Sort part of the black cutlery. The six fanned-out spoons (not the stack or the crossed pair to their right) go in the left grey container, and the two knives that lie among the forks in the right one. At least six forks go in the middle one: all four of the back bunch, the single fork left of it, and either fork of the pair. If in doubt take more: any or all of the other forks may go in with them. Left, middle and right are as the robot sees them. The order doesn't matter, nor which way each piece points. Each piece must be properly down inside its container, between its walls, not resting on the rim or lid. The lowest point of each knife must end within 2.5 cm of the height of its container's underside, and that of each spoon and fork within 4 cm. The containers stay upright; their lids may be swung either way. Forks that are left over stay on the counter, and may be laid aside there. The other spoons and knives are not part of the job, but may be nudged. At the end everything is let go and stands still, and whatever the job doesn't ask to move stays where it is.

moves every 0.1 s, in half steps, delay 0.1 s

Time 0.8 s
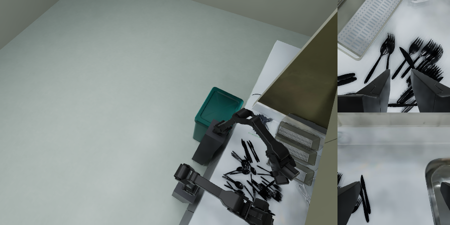C564 R609749221567563460449499414085 L657770287546588487508482402021

L452570401493450541500
L457572406495454539500
L460576414494456537500
L474576437497468529500
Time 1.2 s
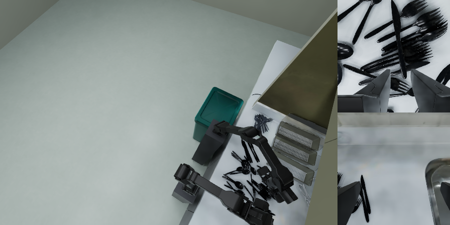C564 R609749221567563460449499414085 L648786270523597496544486411021

L483574456502478520500
L494560481507490511500
L501546494507496507500
L504530500
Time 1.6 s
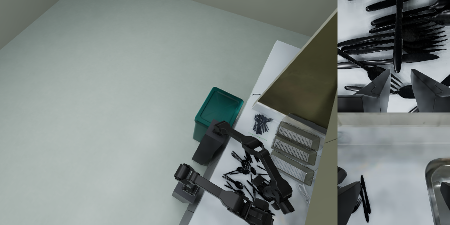C564 R609749221567563460449499414085 L645801263511599502558495419021

L502520500
L500508498
hold
hold
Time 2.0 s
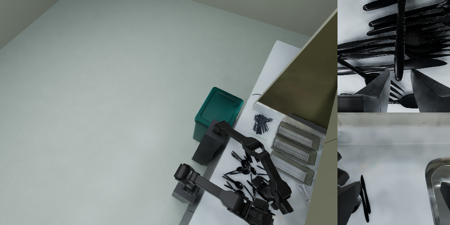C564 R609749221567563460449499414085 L646805264510599503558496419021

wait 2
L500506502500500498500
L500514504498500496500
L500520502
L502522500
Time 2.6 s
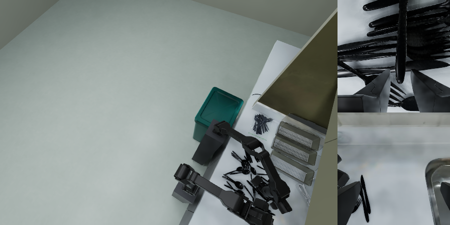C564 R609749221567563460449499414085 L646806264511599502558495419021

L502516498
L500514500
L500508500500500500495
L502504500500500500495
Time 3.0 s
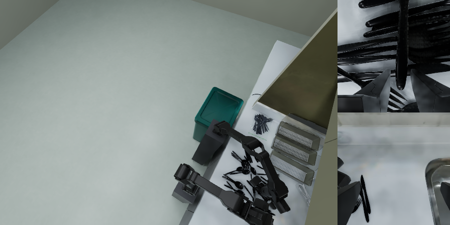C564 R609749221567563460449499414085 L646809264511599501558495419020

L502502500500500500495
L500502500500500500495
L500502500500500500495
L500500500500500500495
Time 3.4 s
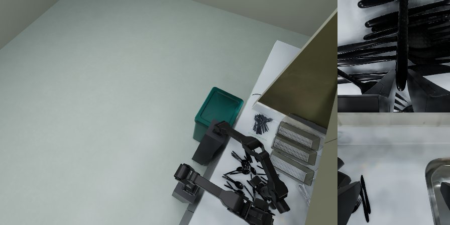C564 R609749221567563460449499414085 L646810264511599502558495419010

L500462500496500498495
L500426500492500497495
L500410496489500495495
L500418498491500495495
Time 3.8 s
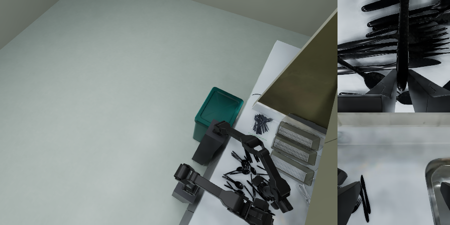C564 R609749221567563460449499414085 L646801264513599498558491419008

L500456498496500497495
L500484500498500498508
hold
hold
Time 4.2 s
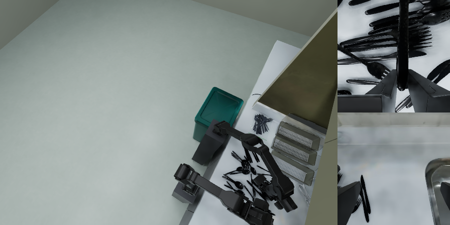C564 R609749221567563460449499414085 L646793263515599495557488419009

hold
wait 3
L522490536508524499500
L547482571516550496500
L566476599521570493500
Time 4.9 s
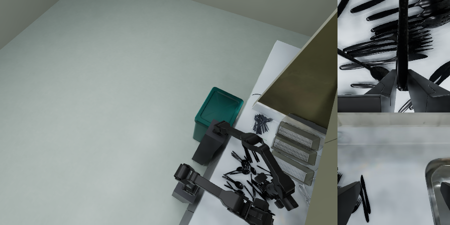C564 R609749221567563460449499414085 L649791267514599496549490413009

L574476610521576493500
L574482612521576493500
L576490614521576493500
L576498612521572493500
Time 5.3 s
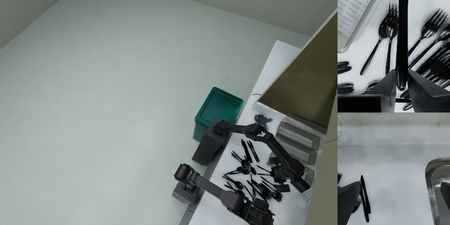C564 R609749221567563460449499414085 L664787287517599502499502400009

L573504608521568493500
L561534585515550494500
L550560561510534497500
L532578530504516500500
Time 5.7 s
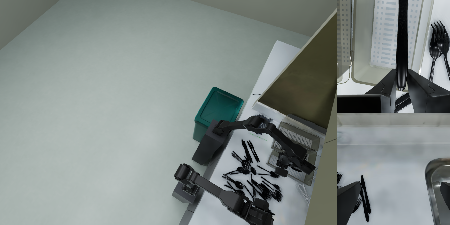C564 R609749221567563460449499414085 L677790304521598505459513410009

L522582514
L512572503
L510562503
L508532501500502500514
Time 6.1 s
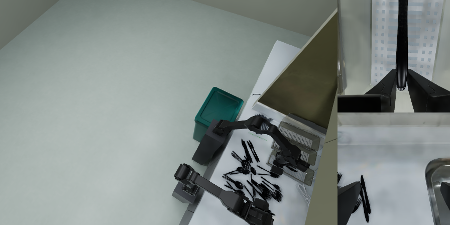C564 R609749221567563460449499414085 L681805307521598504455514412009

L502512500500502500514
L502500498500500498507
hold
hold
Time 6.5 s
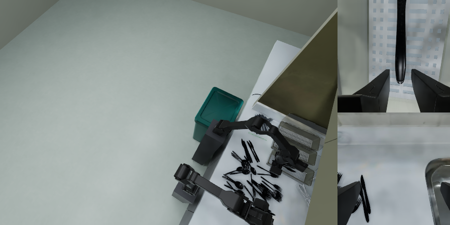C564 R609749221567563460449499414085 L681808308521598504455514412022

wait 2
L492466497
L483432496
L476406489
L470404487500502502500
